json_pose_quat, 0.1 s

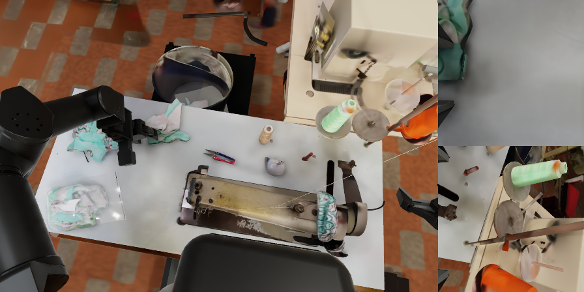R 353 -433 264, 74 32 -60, 38 -92 -2, 107. L 425 354 24, 9 -22 -97, -30 92 -24, 61. Camera 158 43 944, 29 5 -95, 17 -99 0
{"right": {"position": [0.353, -0.433, 0.264], "rotation": [0.096, -0.877, -0.168, -0.439], "gripper": 0.107}, "left": {"position": [0.425, 0.354, 0.024], "rotation": [0.029, -0.155, 0.981, -0.117], "gripper": 0.061}}

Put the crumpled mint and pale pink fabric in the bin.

{"left": {"rotation": [0.029, -0.154, 0.981, -0.116], "gripper": 0.020}}
